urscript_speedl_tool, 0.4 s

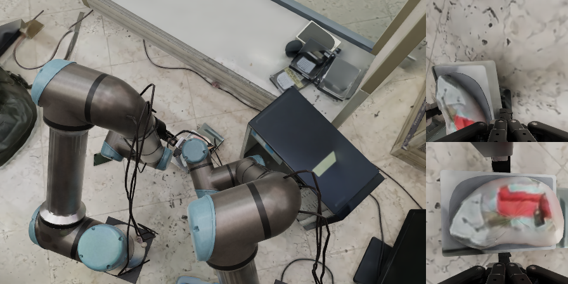R -34 1371 349, 7 99 15, 60 -16 78, 0. L -132 1376 425, 53 84 -10, -61 46 64, 0. Camera 1436, 0 96 30, 100 0 0

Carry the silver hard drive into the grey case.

speedl(in_tool([-0.058, -0.002, -0.003, -0.01, -0.02, 0.11]), a=5) # right
rq_move(255) # right
speedl(in_tool([-0.009, -0.048, 0.032, 0.03, 0.04, 0.09]), a=5) # left
rq_move(255) # left
